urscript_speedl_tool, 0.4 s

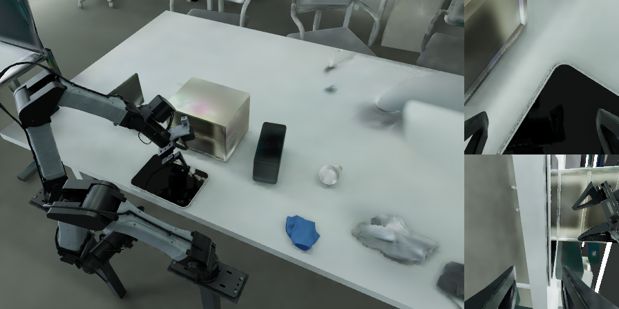R -286 899 570, 44 20 87, 11 -98 17, 42. L -159 838 762, 61 79 -3, 11 -12 -99, 98. Camera 906, 0 74 68, 100 0 0

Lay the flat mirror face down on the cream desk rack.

speedl(in_tool([-0.001, 0.000, 0.000, 0.00, 0.00, 0.00]), a=5) # right
rq_move(146) # right
speedl(in_tool([0.001, 0.001, 0.000, -0.01, 0.00, 0.01]), a=5) # left
rq_move(0) # left
